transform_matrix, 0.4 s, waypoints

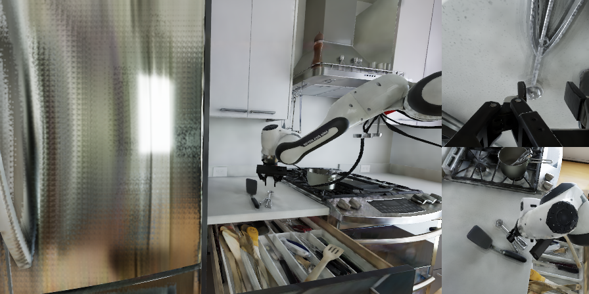R 616 179 106, 31 -30 -90, 65 76 -3, 45. Camera -57 720 380, 94 -34 -9, -33 -94 3
matrix: -0.696 0.648 0.309 0.616 0.578 0.761 -0.295 0.179 -0.427 -0.027 -0.904 0.106; gripper: 0.045

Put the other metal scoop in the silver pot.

matrix: -0.657 0.669 0.348 0.615 0.589 0.744 -0.316 0.191 -0.471 -0.002 -0.882 0.103
